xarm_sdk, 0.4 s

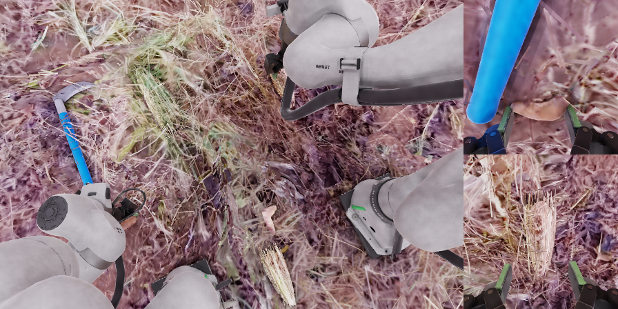R 437 -197 178, -1 1 -100, -8 -100 -1, 76. L 254 402 7, -11 -4 -99, 47 -88 -1, 68. Camera 143 103 933, 18 -8 -98, -41 -91 0
right.set_servo_cartesian([436.8, -196.8, 178.3, -179.6, 0.3, -4.6])
right.set_gripper_position(707)
left.set_servo_cartesian([254.0, 402.2, 7.2, -179.3, 6.8, 28.3])
left.set_gripper_position(636)

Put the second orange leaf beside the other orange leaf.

right.set_servo_cartesian([437.1, -196.7, 178.3, -179.6, 0.3, -4.6])
right.set_gripper_position(704)
left.set_servo_cartesian([254.1, 401.3, 5.2, -179.3, 6.8, 28.3])
left.set_gripper_position(777)
